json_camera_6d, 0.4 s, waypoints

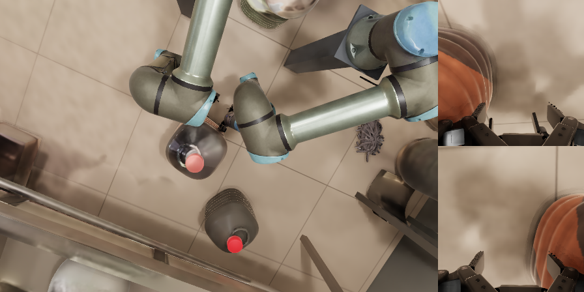R 26 -154 1428, -28 -20 94, -51 86 3, 87. L -33 -191 1364, 29 8 96, 57 -82 -11, 87. Camera 1531, 5 22 -97
{"right": {"position": [0.026, -0.154, 1.428], "rotation": [0.809, 0.474, 0.346, -0.514, 0.858, 0.026], "gripper": 0.087}, "left": {"position": [-0.033, -0.191, 1.364], "rotation": [-0.771, -0.574, 0.276, 0.569, -0.815, -0.105], "gripper": 0.087}}

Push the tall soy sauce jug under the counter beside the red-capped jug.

{"right": {"position": [0.021, -0.145, 1.422], "rotation": [0.809, 0.474, 0.347, -0.513, 0.858, 0.025], "gripper": 0.088}, "left": {"position": [-0.036, -0.182, 1.361], "rotation": [-0.771, -0.574, 0.276, 0.571, -0.815, -0.100], "gripper": 0.087}}
